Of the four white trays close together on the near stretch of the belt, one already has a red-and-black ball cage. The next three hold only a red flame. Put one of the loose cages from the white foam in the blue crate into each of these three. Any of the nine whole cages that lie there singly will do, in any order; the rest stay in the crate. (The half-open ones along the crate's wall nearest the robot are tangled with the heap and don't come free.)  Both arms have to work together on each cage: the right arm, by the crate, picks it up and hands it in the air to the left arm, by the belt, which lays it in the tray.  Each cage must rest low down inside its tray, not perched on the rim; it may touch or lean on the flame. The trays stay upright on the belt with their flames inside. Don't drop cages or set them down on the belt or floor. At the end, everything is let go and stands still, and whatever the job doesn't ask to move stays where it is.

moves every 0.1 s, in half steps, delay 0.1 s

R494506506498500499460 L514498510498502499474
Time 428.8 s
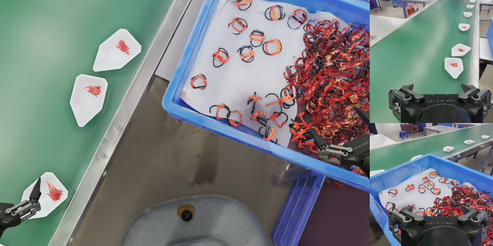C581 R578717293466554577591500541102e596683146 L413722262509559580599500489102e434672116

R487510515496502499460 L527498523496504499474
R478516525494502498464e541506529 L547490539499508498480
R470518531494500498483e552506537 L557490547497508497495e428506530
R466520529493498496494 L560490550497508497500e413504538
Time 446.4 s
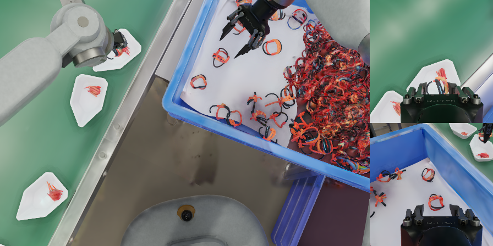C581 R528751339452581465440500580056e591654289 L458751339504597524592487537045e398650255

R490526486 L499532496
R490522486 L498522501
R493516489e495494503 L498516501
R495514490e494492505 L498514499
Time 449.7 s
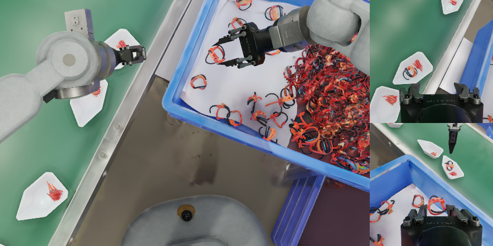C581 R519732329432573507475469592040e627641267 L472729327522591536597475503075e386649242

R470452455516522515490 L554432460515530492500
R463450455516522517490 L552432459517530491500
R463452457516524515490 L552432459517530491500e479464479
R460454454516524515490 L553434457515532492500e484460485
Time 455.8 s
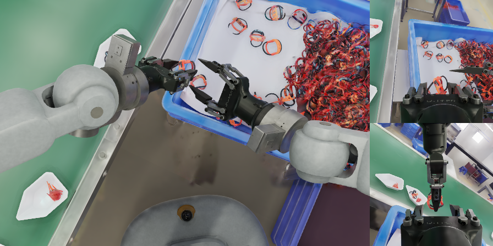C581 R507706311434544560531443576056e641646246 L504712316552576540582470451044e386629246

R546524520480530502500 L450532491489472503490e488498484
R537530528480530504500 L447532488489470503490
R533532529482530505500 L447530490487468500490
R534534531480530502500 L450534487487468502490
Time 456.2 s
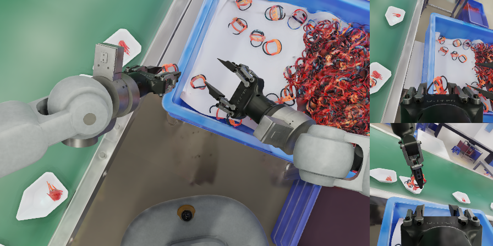C581 R516711315445552566549456575053e642646244 L494717315542580543590468471044e384629243

R532534531480530502500 L449534489487468502490
R533532535482530503500 L450534487487470502490
R534534533480530502500 L447534490487470502490
R536534534480530504500 L448532491489470503490e490526484
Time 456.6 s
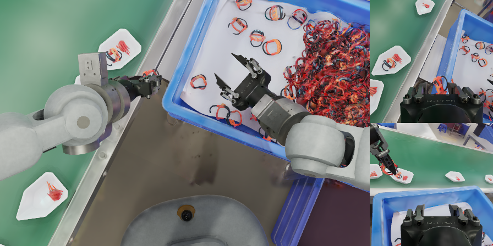C581 R523718321459561568566468568053e639649247 L483723313531584544595468495044e382631240

R533532535480530504500 L447534490489468503490e490530484
R535534536480530502500 L450534487487468500490
R533532537482530503500 L448532491487468500490
R535534536480530502500 L445532494487468502490
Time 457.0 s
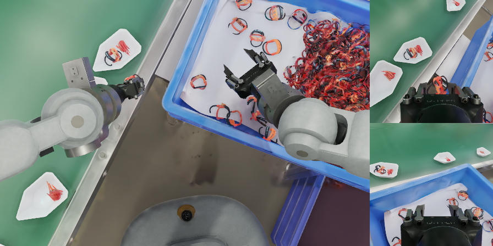C581 R530725327471570565580480557053e637652251 L472730311519588543593470520044e381635238

R536532534480530502500e483500528 L445532494489468503490
R537530536482530503500e482496530 L445532494489468503490e495530488
R536532538482530503500 L444534491487468502490e496536486
R537536536480532502500 L444534493487466502490
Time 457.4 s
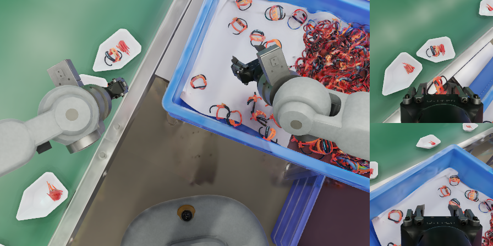C581 R537732332482579559591490540053e633653256 L461736310508592538587475543044e380638236

R536532538480532502500 L443532495489466503490
R523516528489518501500 L468520496493480502490
R522512525491516502500 L472518496494484500490e499530489
R521520519487518502500e488492519 L468520495492480500490e498536487
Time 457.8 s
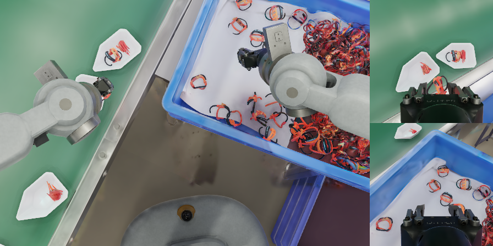C581 R542738337491585552597496525053e630655260 L452741309500595533578480559044e380642235

R523518526489520501500e485490523 L462524495491478502490
R518510518494512498500 L480512498496488501490
R513510512496508499500 L486510498498492501490
R514512510494510500500 L487512496496490501490e500522494
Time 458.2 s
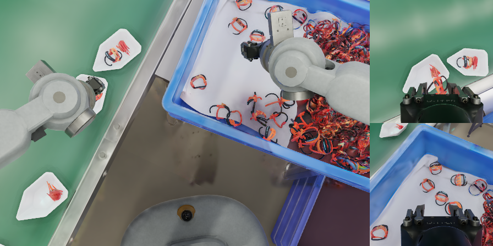C581 R545740341495588547599498515053e627654263 L447743308496596528571483569044e380646234

R515512511494510500500 L485512495496490501490e500526492
R511508512496508501500 L488510498498492499490
R510506509496506501500e495486511 L490508499498492499490
R510506509496506501500e494484513 L486510498496492501490
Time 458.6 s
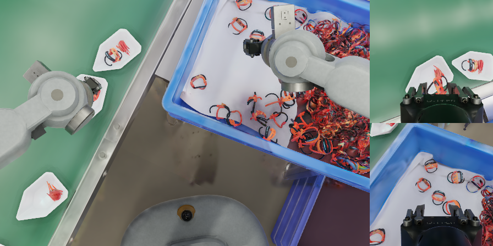C581 R547743342496590543600500509053e626654265 L444745308494596526567484573044e380649233

R512506510496506499500 L487510496496492501490
R510508507496508499500 L490508497498494501490e502518494
R507506504 L497506497e502520492
R505502504 L501504498
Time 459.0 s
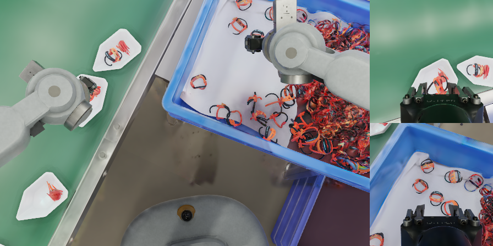C581 R548744343498591541600500505053e625653266 L441746308492597524563487576044e380650232

hold
hold
L501504498
hold
hold
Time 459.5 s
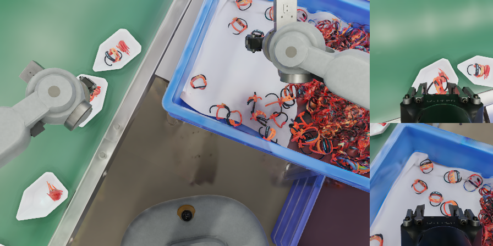C581 R549744344498591541600500504053e625653267 L441747308492597524563487576044e380651232

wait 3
R498522512 L502514501
R496540520 L502526501
R500540515 L501524496
R501534511 L499526498
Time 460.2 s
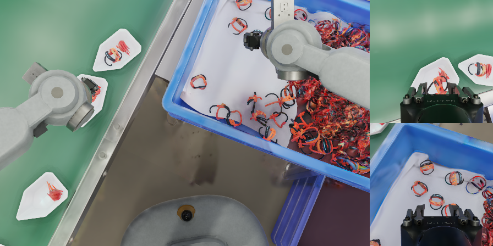C581 R548748346498591541600500505053e623654268 L442750308492597524563487576044e381653232

R500528513 L500528500e504524495
R501528511 L499530498e504526493
R502522509 L499522498
R501518504 L499514502
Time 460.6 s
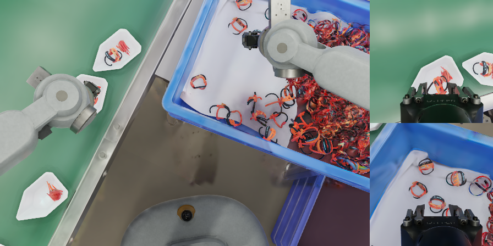C581 R548753349498591541600500504053e621656269 L442755307492597524563487576044e381656232

R501516504 L500512500
R501514504e495492509 L500514500
R501514504e495490509 L501516498
R500510506 L500514500
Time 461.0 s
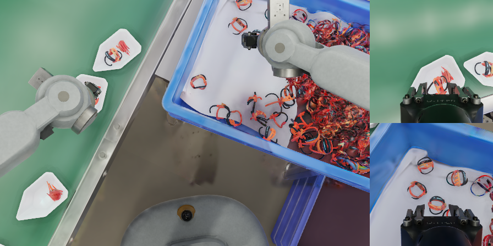C581 R548756350498591540600500504053e620657270 L442757308492597524563487576044e382658232

R499510504 L500512500e502516492
R499506504500500500460 L498508499500498500516e500514492
R500504500500500500460 L499504496499498498516
R501504498500500500460 L500498500500500500514
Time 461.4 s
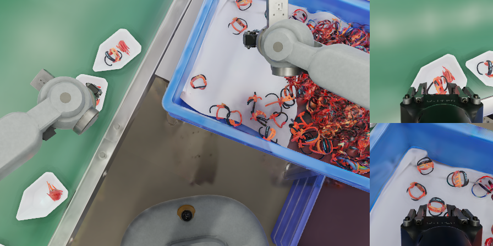C581 R548757351499591540600500504042e619656271 L442759307492597524563487576050e382660231

R501502498500500500460 L498500501500500500505
R501502498500500500460
R501502498500498500460
hold
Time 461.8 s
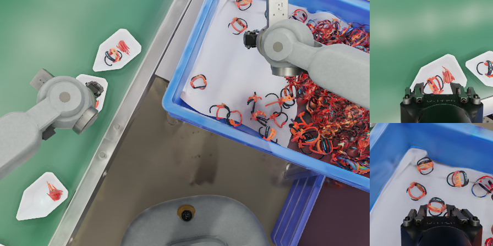C581 R548757351499591541600500504041e619656271 L442759308492597524563486577059e382660231

hold
hold
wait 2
R499476498 L498474499
R497450497502498501490 L498450499
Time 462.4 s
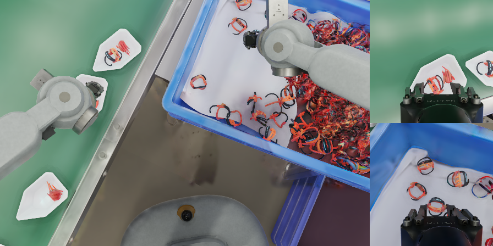C581 R548757350498592540600500505041e620656271 L442759307492597523563487577059e382659231

R479430494513486500490 L518422503506510500517
R463428485521474498490 L535414502509522498517
R453444469521468498490 L548422502511530497512
R454454465520468498490 L549436502514532496500e490492486
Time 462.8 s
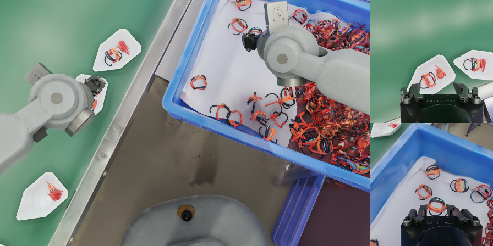C581 R544746347495587548599497517041e624652268 L445745308495596527570484570074e380655230

R458458466520470498490 L551448499514534496500e492496485
R455460468521470498490 L551454497511534497500
R457462468521470498490 L551456497511534497500
R456462466520468496490 L552452501514534496500
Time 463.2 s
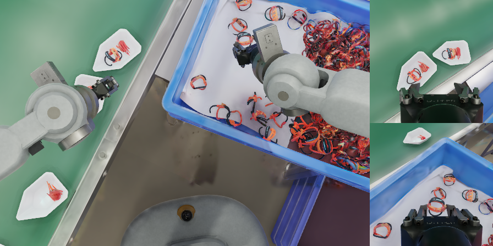C581 R536738341485580559592490537041e628650264 L455735308505593535584477550075e378653227

R458462466520468496490 L548452500513532498500
R457460468520470498490 L550452501513532498500
R460462467520470498490 L549452502513534498500
R459462469521470498490 L548454500513534498500
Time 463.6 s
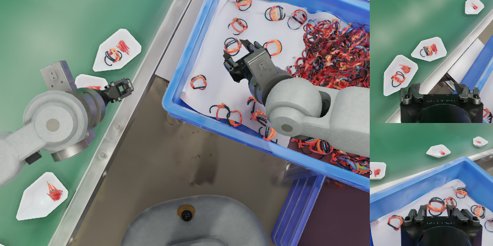C581 R528731335473571565582481554041e631648261 L465726308516590541592472526075e377650226

R460464467522470496490 L548452502514532496500
R460462467520470496490 L548452500514532496500
R458460466520470498490 L546452501515532498500e500500500
R461460469521470498490 L548452500513534498500e501500502
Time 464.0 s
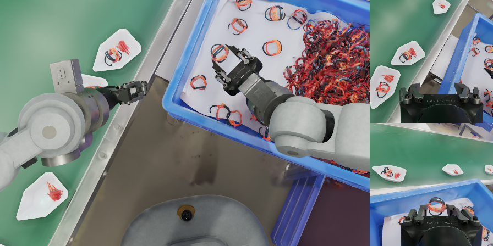C581 R520724328461562568567469567041e633646259 L474717308528585544595468501075e376648226

R461462469520470498490 L551456499511534497500
R461462469520470496490 L549454502513532498500
R461460471522470496490 L549452502514532496500
R459462469521470498490 L549452502514532496500
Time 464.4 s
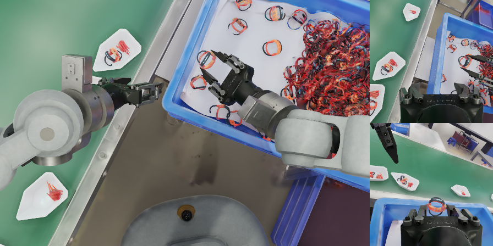C581 R512716322447553566550456575041e635644257 L484708307540581543591467475075e377647227

R461462469520470498490 L547454504513532498500e504470520
R461462469520470496490 L549454502513532498500e505464525
R471466479518476497490 L535464502511526499500
R477474485513484500490 L527476502507520498500
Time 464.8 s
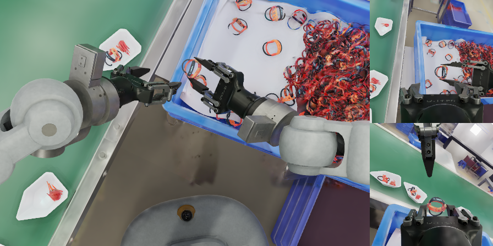C581 R504710315435545561532444577041e636641256 L494699307552576539582469453075e377643230

R489486495506492500490 L513488504504510499500
R494494498 L503496503
R498494501
R499494504
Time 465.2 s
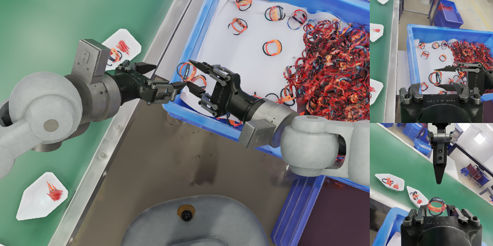C581 R502708314432544559528442576041e636641255 L496697308555575538579469447075e378640232

R499494504
R499496502
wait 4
L506512506
L514524510
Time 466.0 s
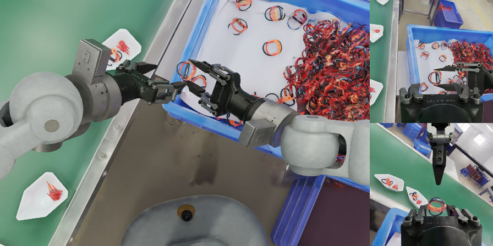C581 R502707314432543559528441576041e636640255 L496697308555575538579470446075e378640232

L523542515
L524546518e519486535
L515534511e515470527
L508524515
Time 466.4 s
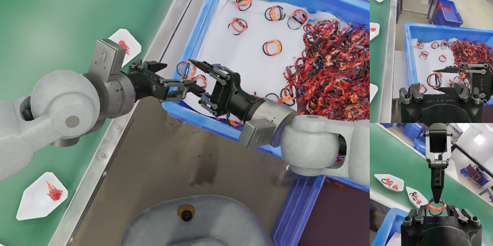C581 R502707314432543559528441576041e636640255 L501704310555575538579469446075e381640237

L512522514
L515524511
L510522509e513478521
L508518507e511468518
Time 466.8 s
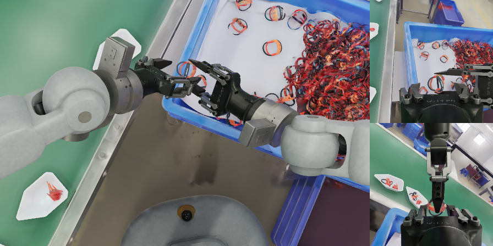C581 R502707314432543559528441576041e636640255 L504708313555575538579470446075e383638241

L500506506
L501508502
L505508506
L506512506e510476516
